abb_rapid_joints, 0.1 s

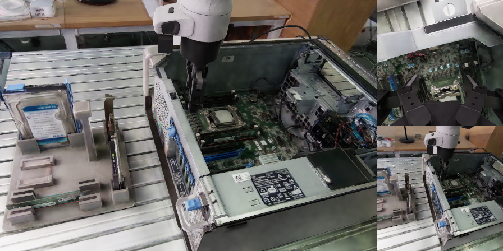R joints 31 -7 -14 -165 -4 158 44, 332 108 105, 0 0 -100, -93 -37 0, 70. Camera 791 213 485, -69 -15 -71, -33 94 12
MoveAbsJ [30.9,-7.3,-14.0,-165.2,-3.8,157.8,43.8], vmax, fine, tool0;
g_MoveTo 69.8;

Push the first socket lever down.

MoveAbsJ [31.3,-5.6,-13.3,-165.3,-3.7,159.7,45.2], vmax, fine, tool0;
g_MoveTo 69.5;
